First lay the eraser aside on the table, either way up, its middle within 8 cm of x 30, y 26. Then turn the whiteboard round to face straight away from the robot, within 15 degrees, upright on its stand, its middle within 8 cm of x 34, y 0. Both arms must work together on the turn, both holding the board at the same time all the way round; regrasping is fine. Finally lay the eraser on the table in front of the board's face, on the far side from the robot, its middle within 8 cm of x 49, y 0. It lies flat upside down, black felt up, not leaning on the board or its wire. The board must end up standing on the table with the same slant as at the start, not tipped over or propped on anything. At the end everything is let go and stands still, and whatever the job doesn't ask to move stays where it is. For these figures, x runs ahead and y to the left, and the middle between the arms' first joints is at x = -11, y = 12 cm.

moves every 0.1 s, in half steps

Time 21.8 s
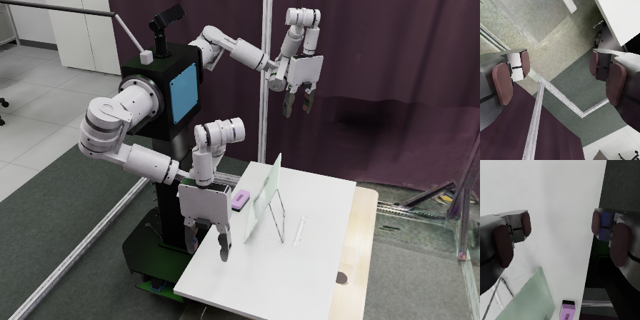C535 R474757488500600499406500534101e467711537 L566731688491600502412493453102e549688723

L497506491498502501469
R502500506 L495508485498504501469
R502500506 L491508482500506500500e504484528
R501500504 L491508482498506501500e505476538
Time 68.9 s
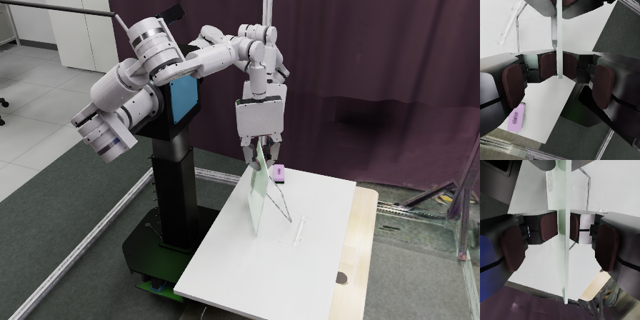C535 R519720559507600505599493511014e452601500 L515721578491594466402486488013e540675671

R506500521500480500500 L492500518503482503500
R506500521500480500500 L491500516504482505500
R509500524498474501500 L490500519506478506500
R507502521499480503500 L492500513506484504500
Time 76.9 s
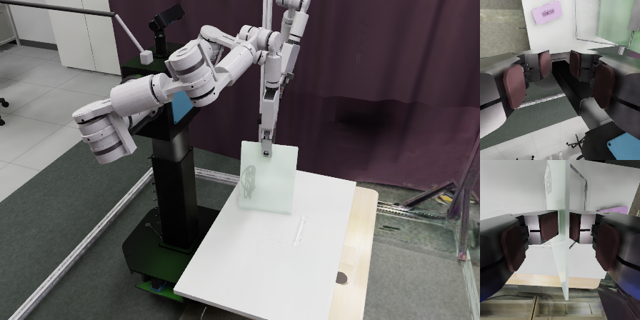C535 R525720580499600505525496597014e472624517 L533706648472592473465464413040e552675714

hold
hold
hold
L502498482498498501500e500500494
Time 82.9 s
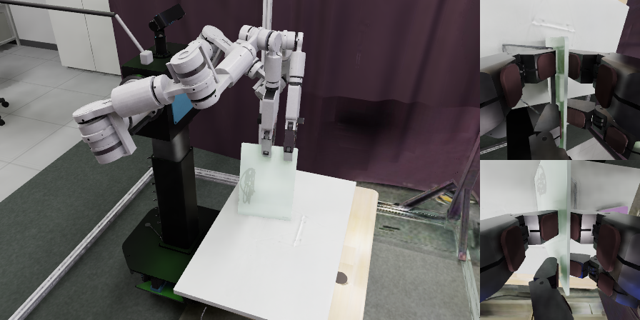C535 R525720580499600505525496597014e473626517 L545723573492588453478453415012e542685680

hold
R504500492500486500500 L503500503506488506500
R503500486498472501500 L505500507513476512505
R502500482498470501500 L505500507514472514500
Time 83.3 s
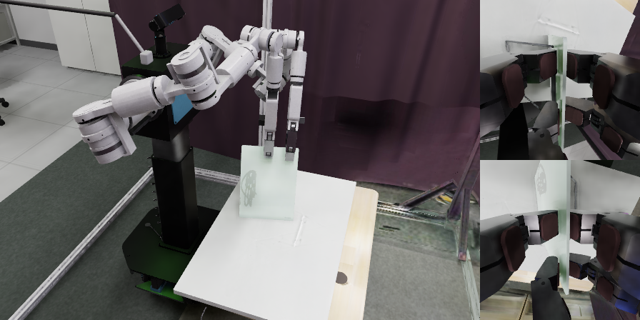C535 R526720577498600504511497599014e473626516 L546723574492590457491457410013e542681678

R505500483499470498500 L504498505514472514500e500462483
R504500482499470498500 L504498505512472517500e502462487
R504500482500470500500 L504498505511472517500
R506500481500470500500 L501500504511472517500
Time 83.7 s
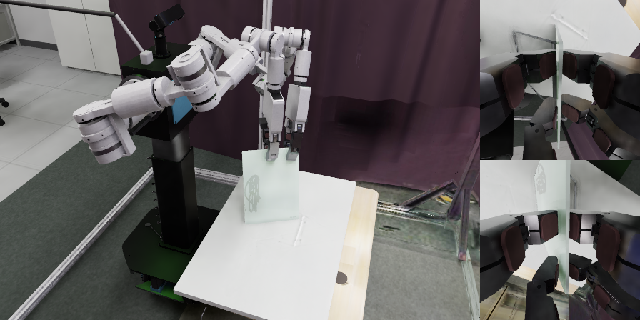C535 R527720573498600502487497599014e473627515 L546723575489593464516466407013e541675674

R504500482500470500500 L499498504509472518500
R503500480500468500500 L497498503506470517500
R505500479499466498500 L496500501504470518500
R505500479499468498500 L494500502502470518500
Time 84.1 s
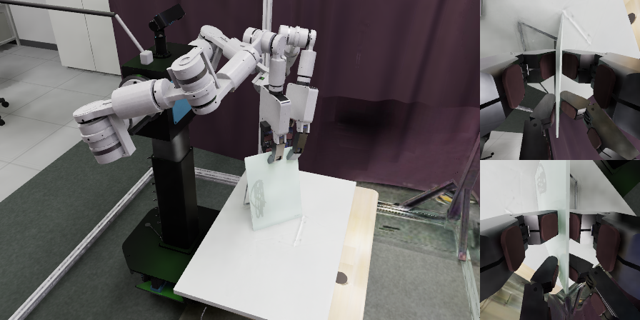C535 R528720569498600501462498592014e473628513 L546723576484592465540474412013e540674673

R505500479498468501500 L494500502502470518500e506502511
R506500476498466501500 L491500499500470519500e507506514
R507500478500466500500 L493498498500470517500
R505500479502468499500 L490500497499470515500
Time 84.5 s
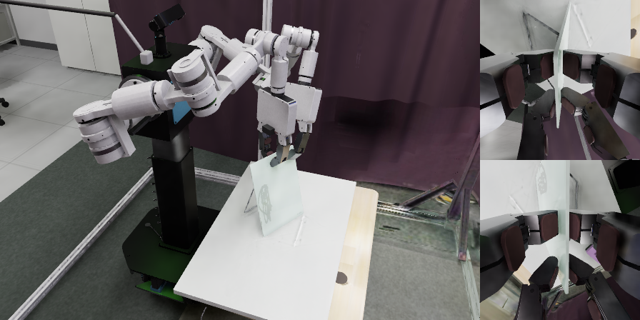C535 R529720564497600500438498579014e473629511 L544722575481590461563481424013e541677675

R506500476499468498500 L490500495497470516500
R506500475499466498500 L487502494495472517500
R506500475500466500500 L487502492495470515500e503540526
R506500475500468500500 L486502490492470513500e501542527
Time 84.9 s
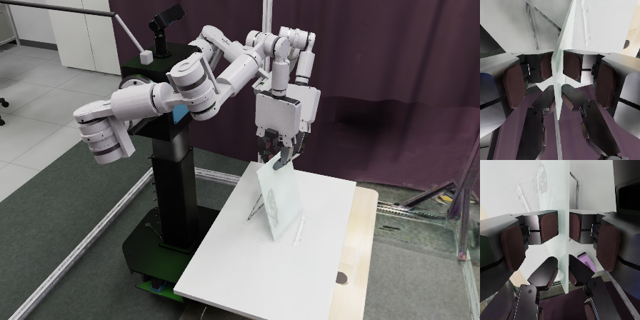C535 R530720558498600499419499559014e473630507 L541722573480586453580487442013e541685678

R506500476500468500500 L487502492493470511500
R508500474500466500500 L484502486493470511500
R506500475500466500500 L484500485491470510500
R492502490498482494500 L477502495494488506500
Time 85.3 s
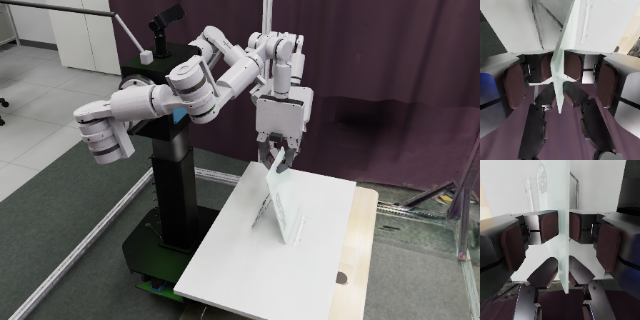C535 R532720554499600498408500538014e472630504 L538722571484582445591490460013e539695681

R481502505497498491500 L473504508497506503500
R477502506497500491500 L476504509496508501500e489522500
R475502507496500489500 L476502509496508501500e489520500
R475504507496500489500 L474504509497508503500
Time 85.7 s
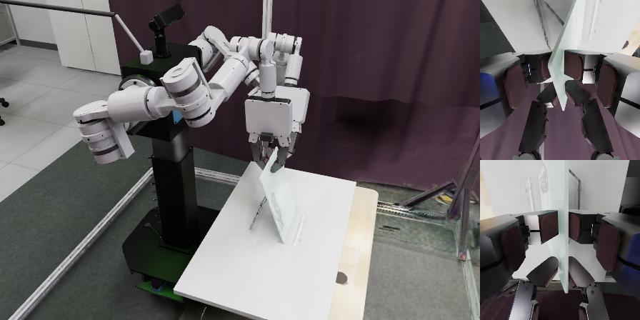C535 R526721555507600496408508538014e470629497 L532722573480580444589490455013e537699681

R475504507497498491500 L476504509499508503500
R475504507497498491500 L476506509498508501500
R477504506496500489500 L476506509498508501500
R477506506496500489500 L476506509499508503500
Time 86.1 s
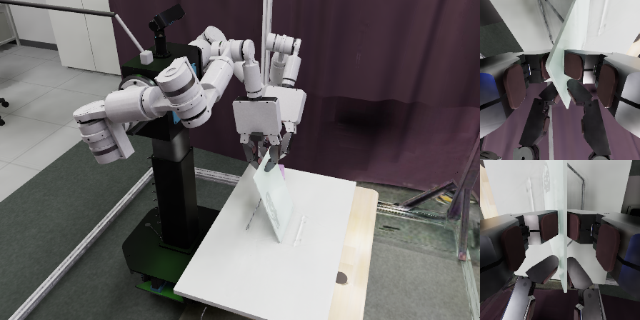C535 R522722557514599494409515538014e468627494 L527723574476579444586490450013e536701682

R475506507497500491500 L476506509499510503500
R475506507497500491500 L474508511498510501500
R477508508497500491500 L476508511498508501500
R487504505496500495540 L487506505500504500540
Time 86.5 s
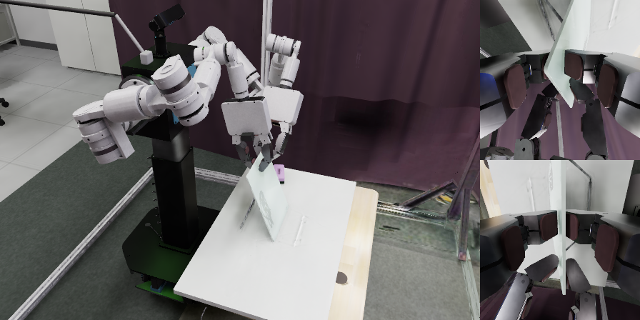C535 R517723559521597492410523537014e466625492 L522724576471578444582489444013e536703683

R496500499497500499540 L496504501502500499540e507496508
R500500500500500500514 L501500502500500500514e508494510
hold
hold
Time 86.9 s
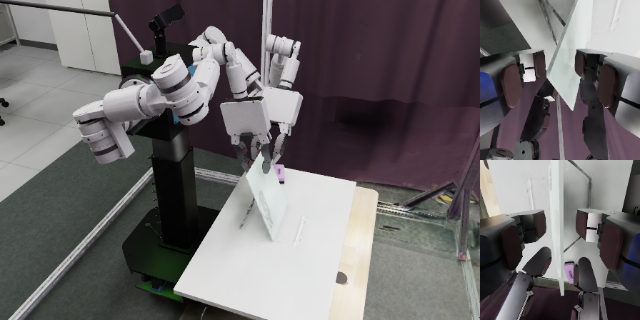C535 R516723559521597491410523537054e466625493 L521725577471578445582490443054e536703684

hold
hold
hold
hold
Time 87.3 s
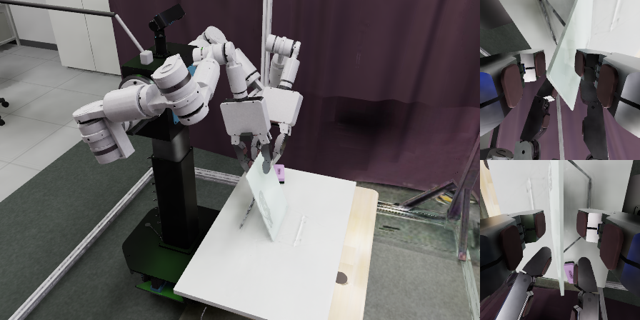C535 R516723559521597491410523537057e466625493 L521725577471578445582490443055e536703684

hold
hold
hold
hold
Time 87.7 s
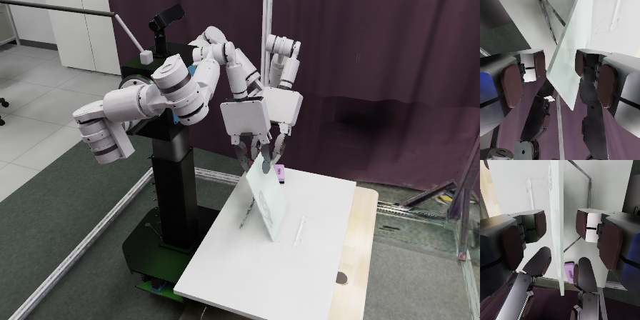C535 R516723559521597491410523537056e466625493 L521725577471578445582490443056e536703684

hold
hold
hold
hold
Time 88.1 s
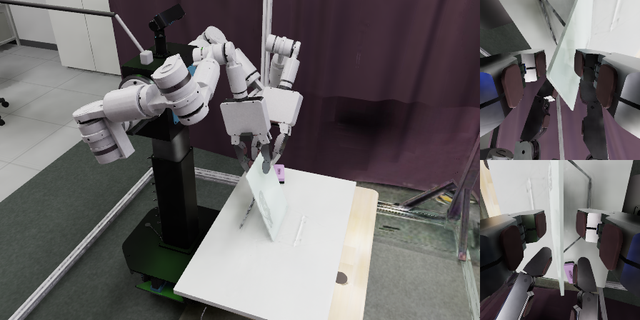C535 R516723559521597491410523537055e466625493 L521725577471578445582490443055e536703684

hold
hold
hold
hold
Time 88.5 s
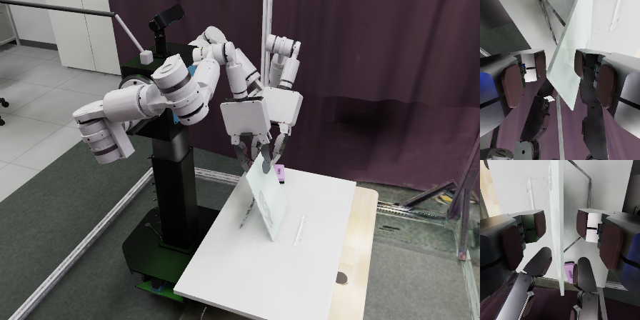C535 R516723559521597491410523537057e466625493 L521725577471578445582490443054e536703684

hold
hold
hold
hold
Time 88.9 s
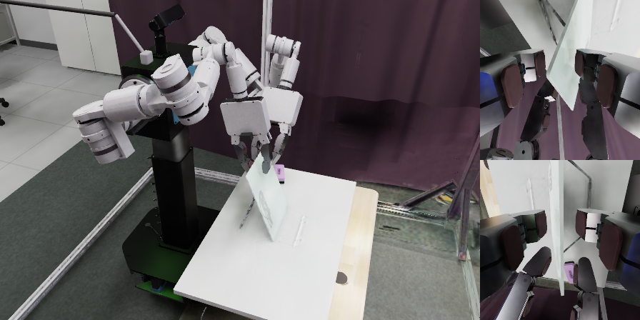C535 R516723559521597491410523537054e466625493 L521725577471578445582490443056e536703684

hold
hold
hold
hold
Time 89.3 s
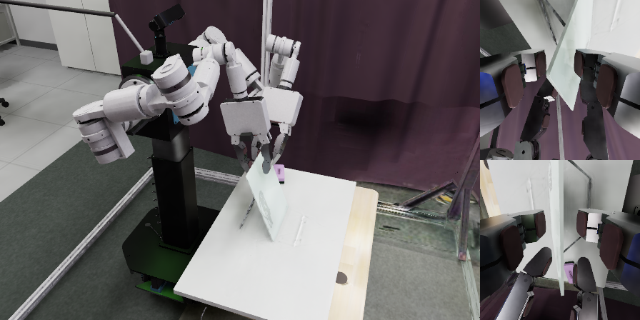C535 R516723559521597491410523537057e466625493 L521725577471578445582490443055e536703684

hold
hold
hold
hold
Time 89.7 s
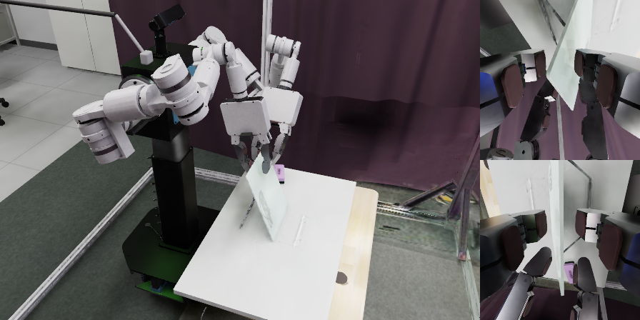C535 R516723559521597491410523537055e466625493 L521725577471578445582490443055e536703684

hold
hold
hold
hold
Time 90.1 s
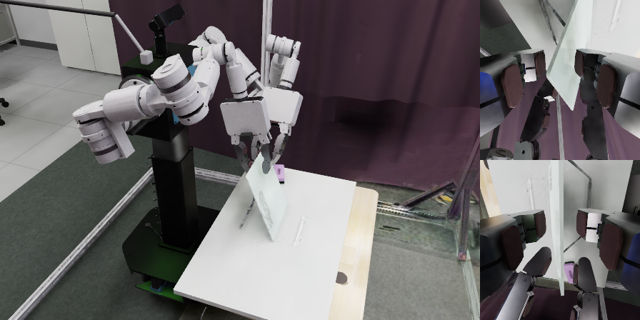C535 R516723559521597491410523537056e466625493 L521725577471578445582490443056e536703684

hold
hold
hold
hold
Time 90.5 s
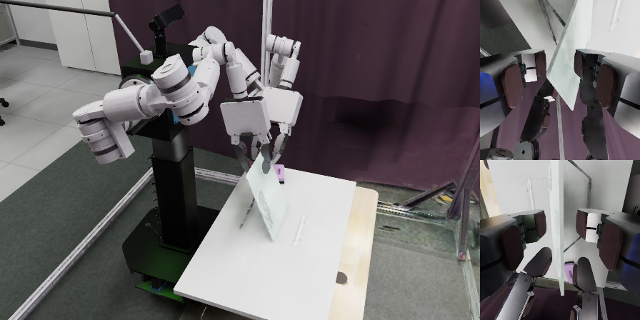C535 R516723559521597491410523537057e466625493 L521725577471578445582490443055e536703684

hold
R492474503500500500540 L496476512500500500540
R483450506500500500540 L490452525500500500540
R482442509500500500518e476452509 L491442527500500500519
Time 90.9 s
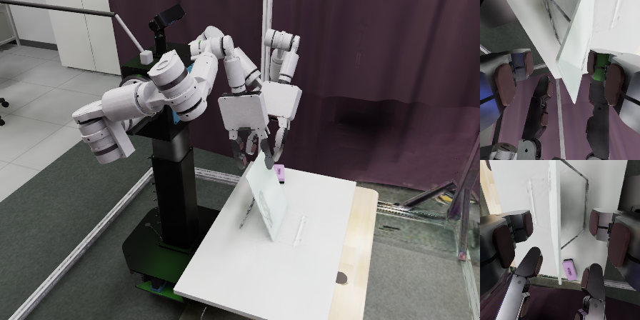C535 R513717560521597491410523537099e465621494 L520719580470578445582491443098e538700684

R482440509500500500506e473450508 L491442527500500500507
R485438505 L491442527
R482442509 L491442527
R491468505 L495466515e514474510
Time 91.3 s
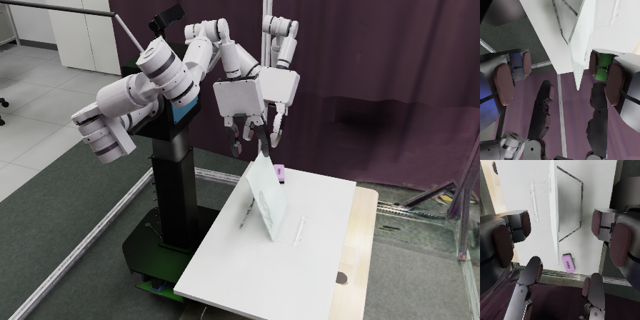C535 R510705561521597491410523537101e460613496 L518707586471578445582491443101e541693684

R499492503 L501490502e508490510
R500500500
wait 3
L500502500e500502500
L500502500498504501500e498508501
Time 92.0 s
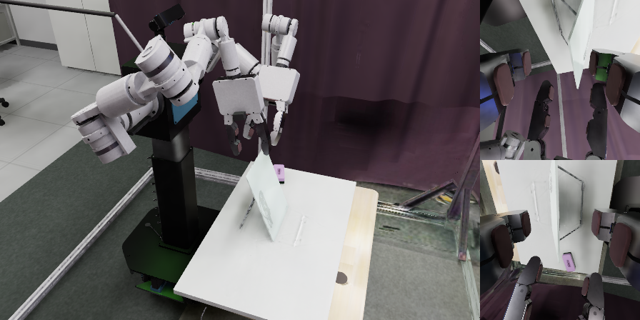C535 R510704562522597491410523537101e460612496 L518706586471578445581490443101e541692685

L500502500494508500500e495514504
L500502500491510499500e493522505
L501504502489512500500e491526503
L501506504487514500500e488532507
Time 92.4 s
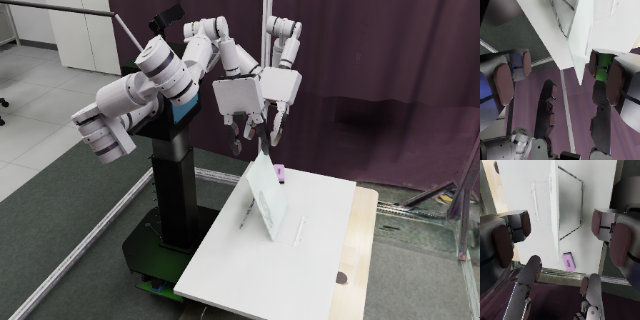C535 R510704562522597491410523537101e460612496 L518707586466574442577486437101e540696686

L501508504485518501500e486536507
L504510505483520500500e484540508
L505510507480518499500e480546509
L507512508478518497500e476550511
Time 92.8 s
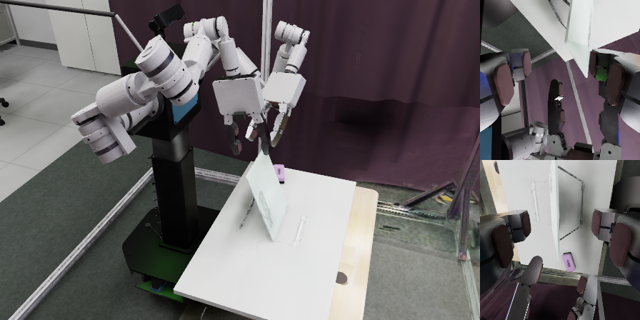C535 R510704562522597491410523537101e460612496 L519708587459566437567475430101e536705688

L510514509475518496500e473552514
L510516511473518497500e471552515
L510518511471518496500e467552514
L512522515470514494500e465554515
